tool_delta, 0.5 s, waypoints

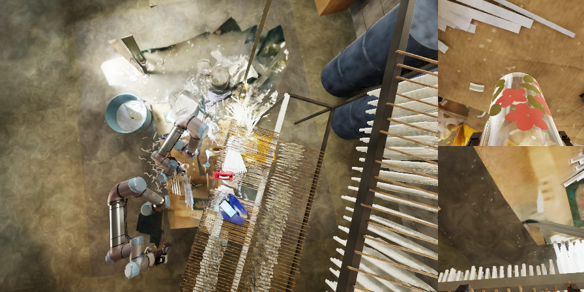R -382 1086 -739, 44 87 -23, 43 2 90, 88. L -347 1351 -115, 36 91 22, -53 0 85, 70. Camera 1510, 0 100 7, 100 0 0

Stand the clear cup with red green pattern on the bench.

R500500500 L530502566498500496460
